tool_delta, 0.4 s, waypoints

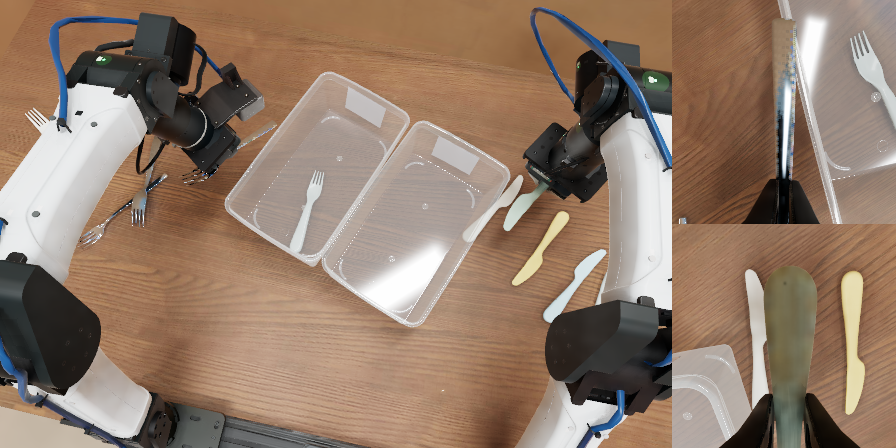R 323 610 259, 10 99 4, 71 -4 -70, 16. L -167 604 312, 26 95 18, 67 -4 -74, 7. Camera 748, 0 95 30, 100 0 0

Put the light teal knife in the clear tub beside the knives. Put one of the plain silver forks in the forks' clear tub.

R452471453498509492484 L555523481518509488493
